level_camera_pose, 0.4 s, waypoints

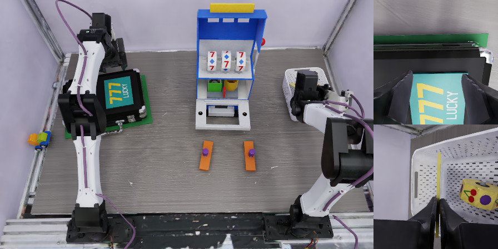R 420 852 616, 66 47 58, 5 75 -66, 4. L -296 852 733, -10 87 49, 98 0 19, 65. Camera 970, -2 87 49, 100 2 0
R605713404566547558505575434004 L426713433490587549598500519065

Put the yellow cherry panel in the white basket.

R605714404568546557504576435000 L426713433490587549598500519066
